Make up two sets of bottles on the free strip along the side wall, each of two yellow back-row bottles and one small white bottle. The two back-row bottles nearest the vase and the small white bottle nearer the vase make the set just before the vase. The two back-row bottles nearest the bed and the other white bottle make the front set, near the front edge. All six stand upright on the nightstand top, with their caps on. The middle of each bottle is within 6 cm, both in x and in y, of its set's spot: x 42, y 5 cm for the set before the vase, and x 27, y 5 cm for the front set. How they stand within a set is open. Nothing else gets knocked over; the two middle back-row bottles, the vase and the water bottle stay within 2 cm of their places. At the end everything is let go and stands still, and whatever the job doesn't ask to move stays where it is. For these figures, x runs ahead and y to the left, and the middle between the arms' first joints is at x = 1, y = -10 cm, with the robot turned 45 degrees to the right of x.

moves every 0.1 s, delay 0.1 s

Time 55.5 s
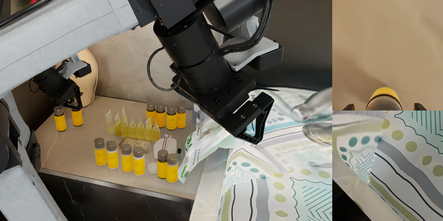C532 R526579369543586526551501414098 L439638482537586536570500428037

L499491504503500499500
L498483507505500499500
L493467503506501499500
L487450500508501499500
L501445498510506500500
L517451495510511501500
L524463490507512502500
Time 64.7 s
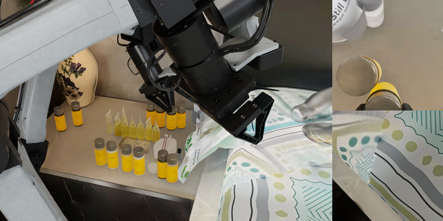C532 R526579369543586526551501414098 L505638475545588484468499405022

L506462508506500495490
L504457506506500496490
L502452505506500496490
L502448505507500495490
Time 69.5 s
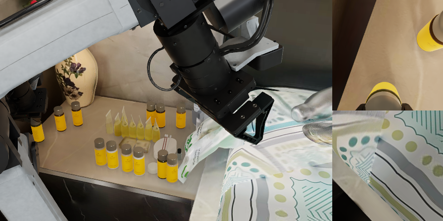C532 R526579369543586526551501414098 L416636460497588547600500506022

L497505500501500501490
L497502500
L497500500
L497500500
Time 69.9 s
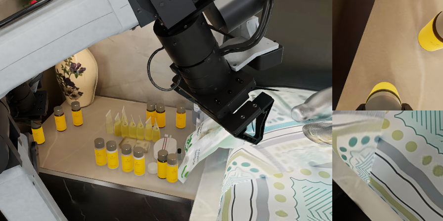C532 R526579369543586526551501414098 L416638460498588548600499506022

L497500500
L497500500
L497500499
L497500499
L498500499
L498500499
L497500499
L498500499
L498500499
L498500499
L498500499
L497500499
L498500499
L498500499
L498500499
L498500499
L498500499
L498500499
L498500500
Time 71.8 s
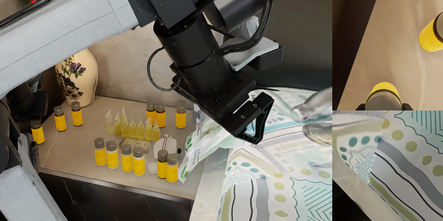C532 R526579369543586526551501414098 L416638460497588548600500506022

hold
hold
L499500500500499501516
L499500500500499501516
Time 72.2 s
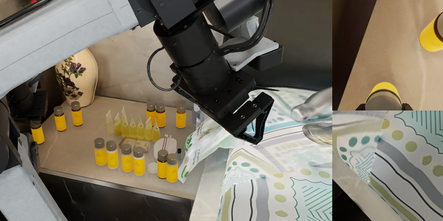C532 R526579369543586526551501414098 L416638460497587548600500506022

L499500500500499501511
L499498501
L499498501
L499498501
L498491504502499501500
L498483507504499501500
L499467508506502501500
L499450508508505502500
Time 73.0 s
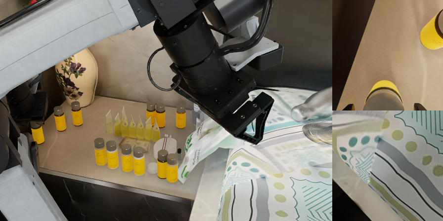C532 R526579369543586526551501414098 L416638460497588547600500506037

L509450511510513502500
L521459511511520501500
L530472507508525500500
L533476506508527499500
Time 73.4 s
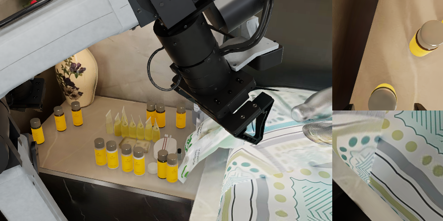C532 R526579369543586526551501414098 L417628461499585552600502499037

L535476507508528499500
L537476507509528498500
L539477508508529498500
L540478508508528497500
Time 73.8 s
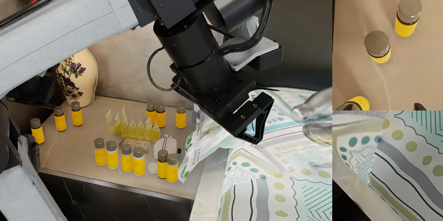C532 R526579369543586526551501414098 L427625461515583554595502470037

L542478508508528497500
L543478508508528496500
L544477508508528496500
L545477508507528495500
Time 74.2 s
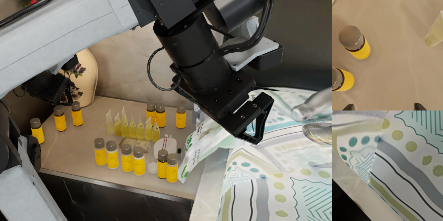C532 R526579369543586526550501414098 L439623462531580551583503445037

L547478507507528494500
L548478508507527494500
L549478508507527494500
L550478509506527493500
